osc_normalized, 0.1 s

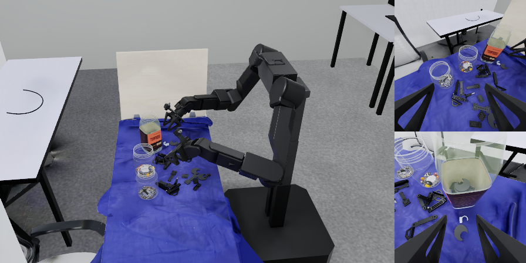R 534 -137 129, 69 29 -66, 39 -92 0, 56. L 513 238 233, 71 -49 -50, -56 -83 0, 99. Camera 528 1575 1260, -8 -82 -56, -100 10 0

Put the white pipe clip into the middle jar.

[-0.002, -0.007, -0.042, -0.011, 0.015, 0.000, -0.13, 0.000, 0.000, 0.000, 0.000, 0.000, 0.000, -1.00]
